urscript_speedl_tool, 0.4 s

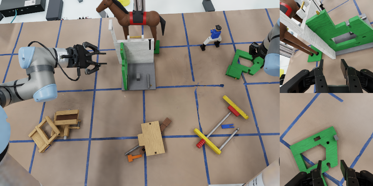R 500 717 456, 21 97 15, 62 -2 -78, 43. L -202 677 474, 70 60 38, 2 51 -86, 39. Camera 791, -5 91 40, 100 5 0

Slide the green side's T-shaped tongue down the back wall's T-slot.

speedl(in_tool([0.000, -0.001, 0.000, 0.00, 0.00, 0.00]), a=5) # right
rq_move(128) # right
speedl(in_tool([0.000, 0.000, 0.000, 0.00, 0.00, 0.00]), a=5) # left
rq_move(140) # left
